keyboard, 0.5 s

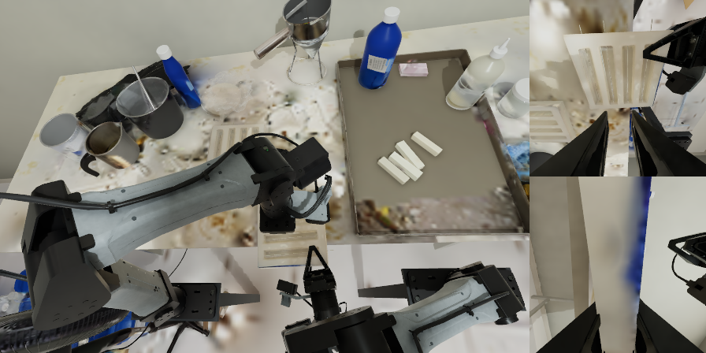R 22 654 97, -14 2 99, -13 -99 1, 24. L -47 551 159, -1 100 0, -2 0 -100, 32. Camera 695, -14 90 42, 99 15 0

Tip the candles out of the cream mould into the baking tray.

R> f13 x24 L> d8 f26 s1
